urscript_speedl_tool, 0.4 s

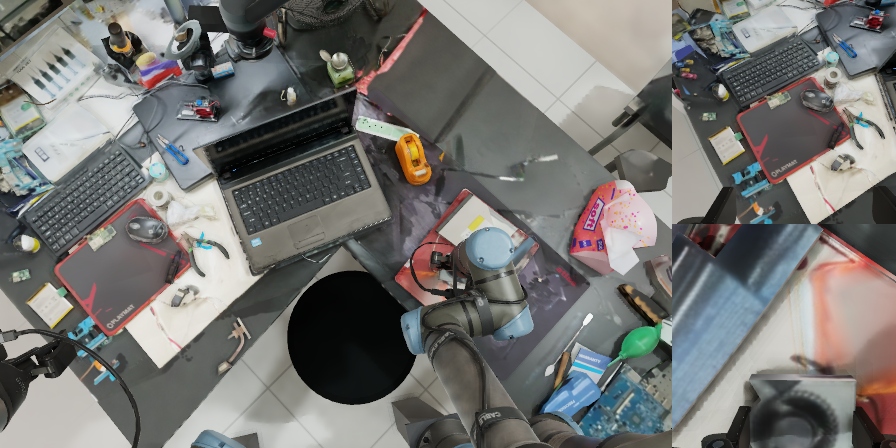R 271 1221 169, 0 100 0, -99 0 16, 66. L -445 819 3, -12 87 47, 97 1 23, 88. Camera 1241, 0 98 22, 100 0 0

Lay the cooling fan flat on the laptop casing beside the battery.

speedl(in_tool([-0.001, 0.000, 0.005, 0.00, 0.00, 0.00]), a=5) # right
rq_move(178) # right
speedl(in_tool([0.000, 0.000, 0.000, 0.00, 0.00, 0.00]), a=5) # left
rq_move(0) # left
